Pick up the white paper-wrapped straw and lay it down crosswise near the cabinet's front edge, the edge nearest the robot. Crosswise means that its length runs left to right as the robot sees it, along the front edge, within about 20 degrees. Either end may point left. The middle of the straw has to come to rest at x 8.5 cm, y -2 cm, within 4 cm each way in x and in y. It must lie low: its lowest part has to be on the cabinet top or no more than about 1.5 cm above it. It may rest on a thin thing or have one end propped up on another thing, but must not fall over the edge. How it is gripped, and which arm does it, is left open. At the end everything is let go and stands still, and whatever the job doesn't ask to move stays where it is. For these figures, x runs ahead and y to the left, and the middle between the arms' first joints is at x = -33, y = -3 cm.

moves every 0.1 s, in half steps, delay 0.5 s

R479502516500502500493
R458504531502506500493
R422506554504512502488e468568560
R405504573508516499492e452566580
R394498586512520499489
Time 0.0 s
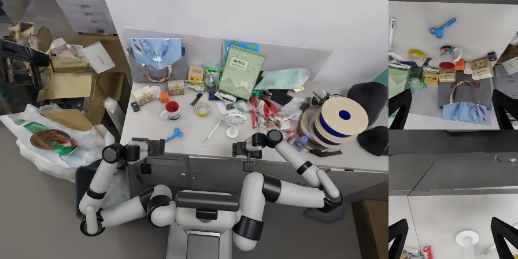C563 R563783353502600501401502510089e618722290 L454743354505583556400502507089e407739272

R392498588514524499493
R394508584512528499488e430522585
R400512586514532499492e424516582
R408518591516534497489
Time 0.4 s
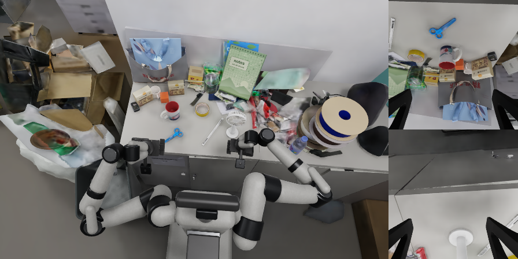C563 R551786360503600501402503517074e613731299 L454743354505583556400502507089e407739272

R412530587516534497493
R437546571512528499489e428512551
R460556557508520499493e447494538
R491542545506510498500
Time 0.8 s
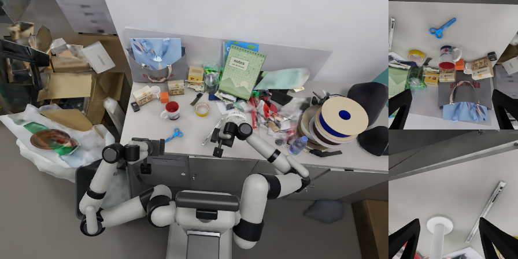C563 R533788378507599509408503538059e599740314 L454743354505583556400502507089e407739272

R500524532
R495508512e493482511
R494502504e497482508
R496496502
